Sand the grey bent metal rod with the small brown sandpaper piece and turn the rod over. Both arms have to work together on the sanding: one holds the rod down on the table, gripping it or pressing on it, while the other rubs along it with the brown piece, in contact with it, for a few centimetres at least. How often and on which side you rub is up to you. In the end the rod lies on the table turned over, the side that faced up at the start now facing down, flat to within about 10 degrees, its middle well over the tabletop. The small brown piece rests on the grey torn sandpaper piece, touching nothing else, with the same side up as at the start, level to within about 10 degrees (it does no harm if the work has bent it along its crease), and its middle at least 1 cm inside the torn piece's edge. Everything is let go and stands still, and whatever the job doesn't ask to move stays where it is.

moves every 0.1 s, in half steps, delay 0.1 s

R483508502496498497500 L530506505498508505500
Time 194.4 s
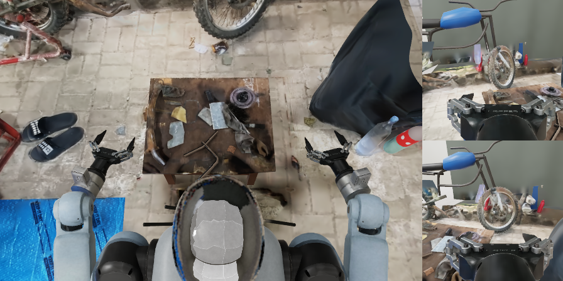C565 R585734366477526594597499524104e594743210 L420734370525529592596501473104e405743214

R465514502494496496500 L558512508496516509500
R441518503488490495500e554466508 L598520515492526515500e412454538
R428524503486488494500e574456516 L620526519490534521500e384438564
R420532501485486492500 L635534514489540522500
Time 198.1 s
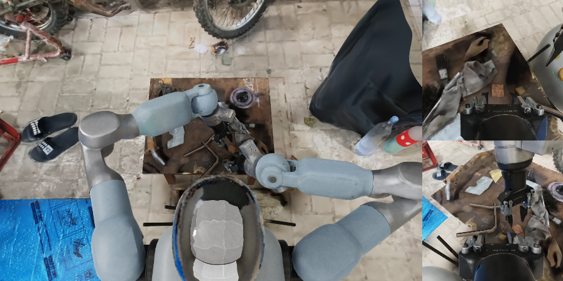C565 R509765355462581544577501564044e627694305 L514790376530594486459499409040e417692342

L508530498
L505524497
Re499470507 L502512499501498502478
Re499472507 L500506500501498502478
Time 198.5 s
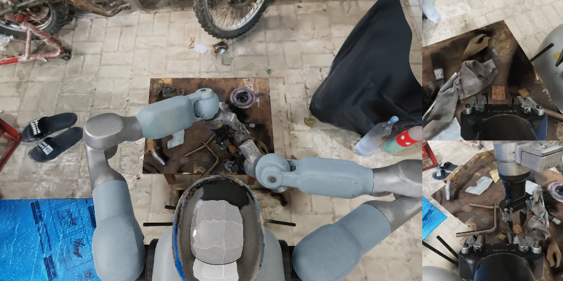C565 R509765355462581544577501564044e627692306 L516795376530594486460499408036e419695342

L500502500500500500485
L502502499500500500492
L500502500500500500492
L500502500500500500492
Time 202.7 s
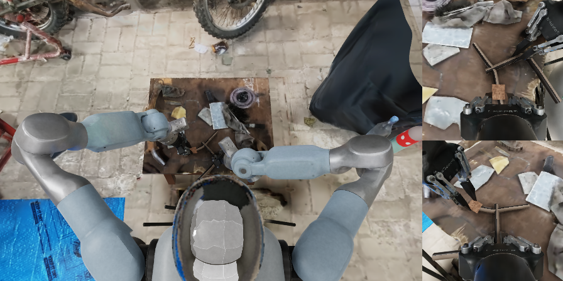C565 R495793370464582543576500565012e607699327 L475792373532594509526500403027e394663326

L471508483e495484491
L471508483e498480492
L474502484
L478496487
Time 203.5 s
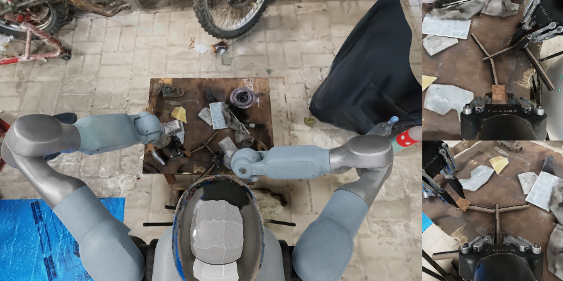C565 R495793370464582544576499565012e607699326 L471791370531595508526499404027e393659324

L557498536
L551506534
L533512521
L516514514
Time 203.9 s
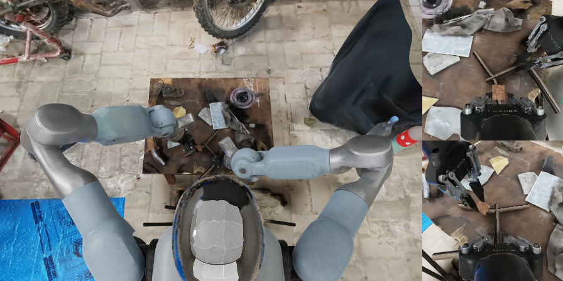C565 R495793370464582544576499565012e607699326 L482791376532595508526499403027e402658331

L502514504e518494509
L498508501e516488505
L486506498
L479506495
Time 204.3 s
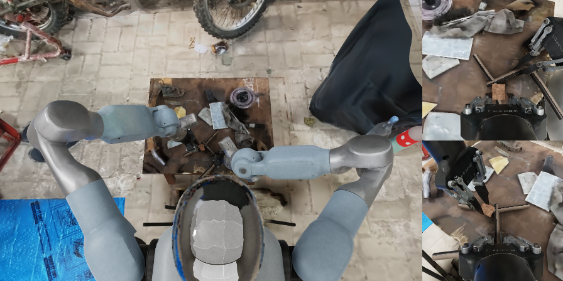C565 R495793370464582544576499565012e607699326 L484792377532594508526499403027e405658332

L470506490
L469506487
L470506486
L472506485
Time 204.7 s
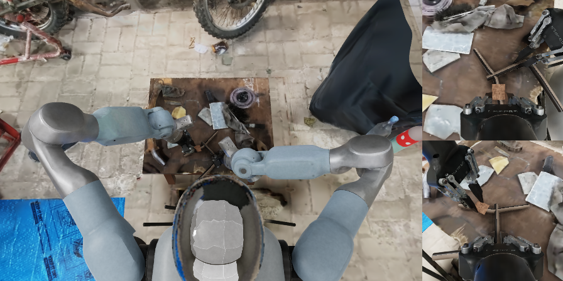C565 R495793370464582544576500565012e607699326 L479793376532594509526500403027e402657331

L472506485
L473506482e490490489
L473506482e490490489
L471506483
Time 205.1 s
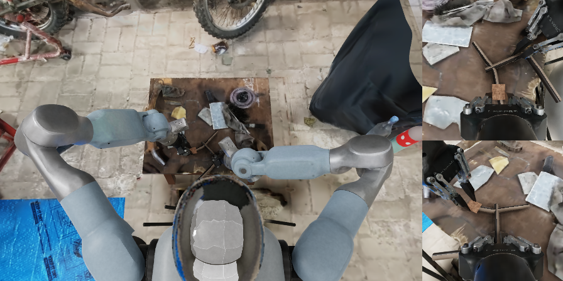C565 R495793370464582544576500565012e607699326 L475793373532594509526500403027e400656328

L472506485
L472506485
L475500486
L478496487
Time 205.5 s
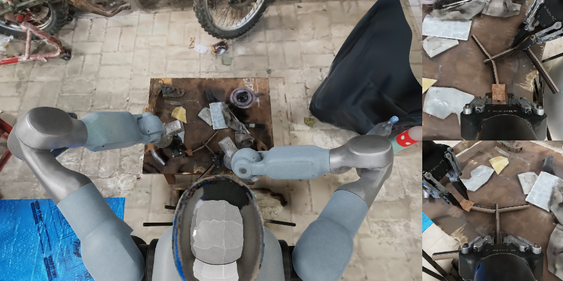C565 R495793370464582544576500565012e607699326 L470793371532594509526500404027e397655325

L482470500
L485446514
L470444560
L449456594
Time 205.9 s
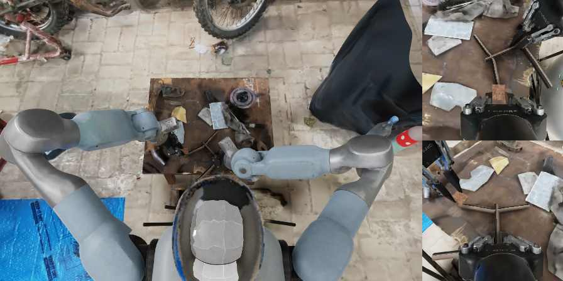C565 R495793370464582544576500565012e607699326 L467786372532595507526498403027e395652323

L439486623e506526517
L445512629e514550536
L466528601
L479528578
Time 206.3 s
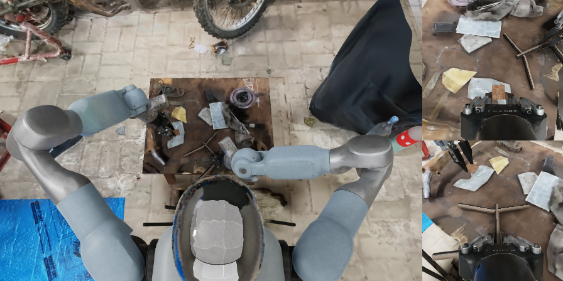C565 R495793370464582544576500565012e607699326 L458785393532595507526499403027e397656326

L491518540
L495506516
hold
hold
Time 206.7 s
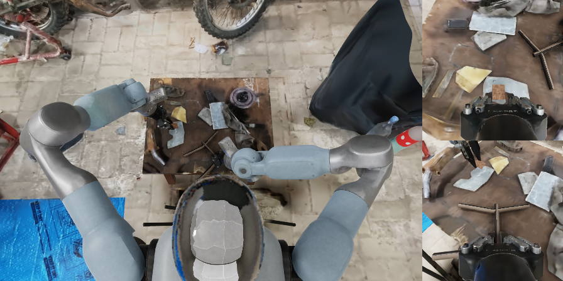C565 R495793370464582544576500565012e607699326 L456788400531595508526499404027e401660330

hold
L504506503
L504512503
L506520504501502497490
L510524506
L505524504
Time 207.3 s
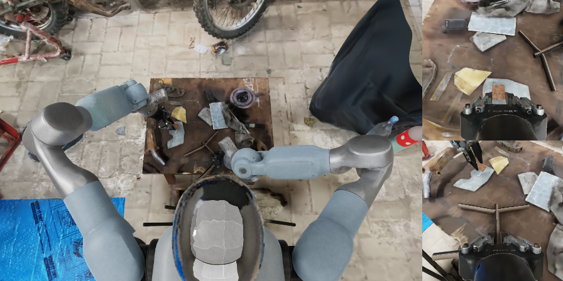C565 R495793370464582544576500565012e607699327 L457791401533594508525499403027e401662331

Re495488507 L506518504
Re495488507 L502508504500498500516
L502502504500498500516
L502498504501500502512
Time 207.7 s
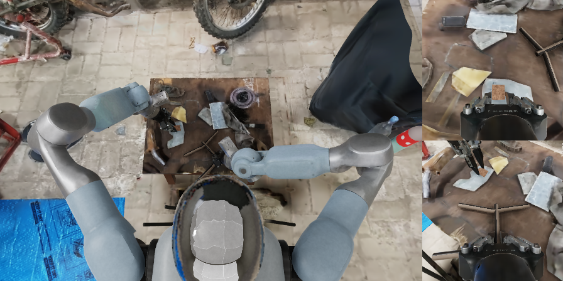C565 R496793370464582544576499565012e607698327 L458794401533594508526499403034e402664333

L501500502
hold
hold
hold
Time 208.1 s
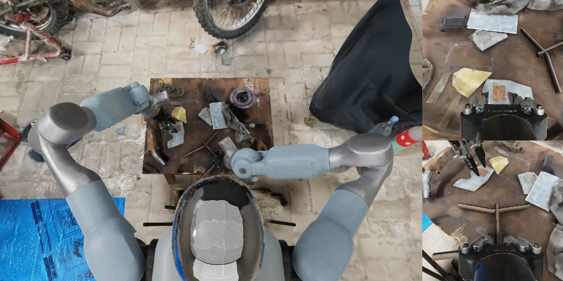C565 R496793370464582544576499565012e607697327 L458794401532594508525500403041e402664333

R500474500499500503490 L485474497
R500448500498502505490 L470448493
R499434507494508523490 L466438490492484484500e444490457
R499438507488512542490 L475440486485470470500e432512450
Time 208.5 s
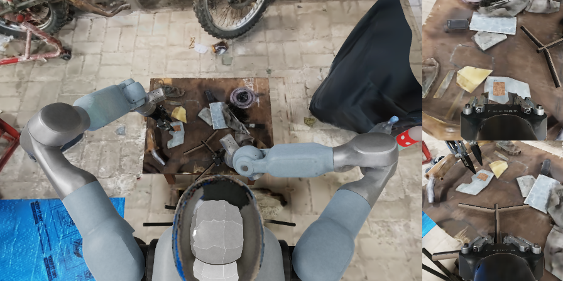C565 R495786370460581542577505564012e610695325 L455787400534594508527498404041e399661329

R509446513484516548490 L480446488482464464500
R508450512482516548490 L492446488482464464500
R507454514483516547490e548522431 L496448488482464464500
R509458518484516548490e541528434 L503450483482464464500
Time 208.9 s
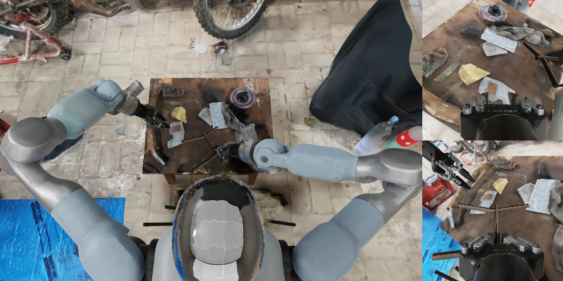C565 R495774371437568538575539553012e622695312 L452775397555583507548476415041e386664319

R511466517483516549490 L514456479482466464500
R513468520483516547490 L519458477482466464500
R511472521483516547490 L526462476480466465500
R510474520483516547490 L531466473479466464500
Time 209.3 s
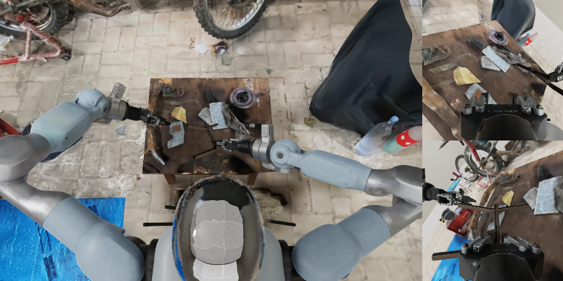C565 R496766374420546538559570539012e628699301 L454765394572568514558451435041e377668309

R512480519483516545490 L542468472481468463500
R510480520483516547490e501542475 L545472470479466464500
R509482518483516547490e495550478 L552474471480466465500
R506484517482514548490 L559474470482468464500
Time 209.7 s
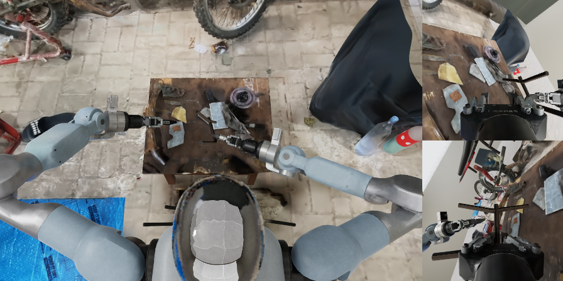C565 R497760377412521543533591524012e629706297 L462757391583550526556428460041e370673299

R503484514483514549490 L568476470481468463500
R504486516482514548490 L570482471481468463500
R501490511482514548490 L578486469479468464500
R499488512483514547490 L583490469479468464500e497538499
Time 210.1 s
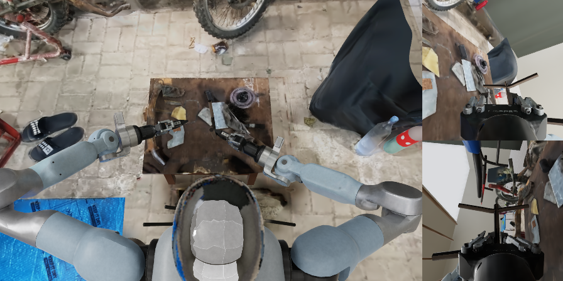C565 R498755381415492552495600508012e625717295 L476752387584529546539409487041e367678294

R497494508487510536490e475558486 L571492472484476472500e501538506
R498496505491508527490e478550484 L555498476487482480500
R502496504495506516490 L530496489494492488500
L515500490
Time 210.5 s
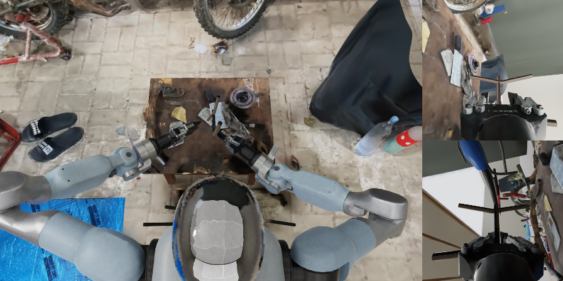C565 R497754382421479558476597502012e621725294 L486751384581521555526403499041e367683294

R502498504
R501496502
hold
hold
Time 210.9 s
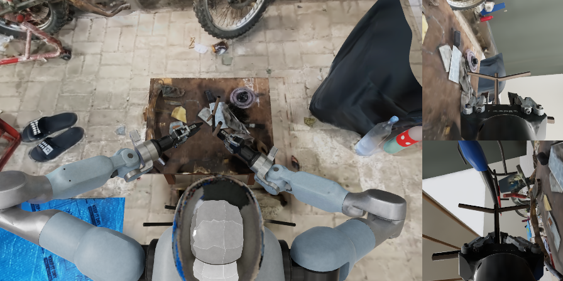C565 R497754382422479559475597501012e621726293 L487750384581520555525403499041e368683296

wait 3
L508502507
L518506513
L529508521501498502495
L534510527501498502495
L539512527501500502492e518530531
